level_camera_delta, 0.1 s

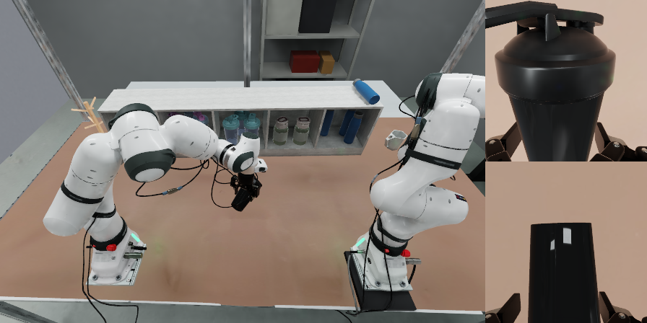R 893 926 774, 32 94 -11, 94 -33 -1, 89. L -3 932 694, -7 99 -14, 86 -1 -51, 85. Camera 967, -1 70 71, 100 1 0

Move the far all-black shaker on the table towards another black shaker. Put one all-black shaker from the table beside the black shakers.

R508509507501499499499 L502502503502501500501
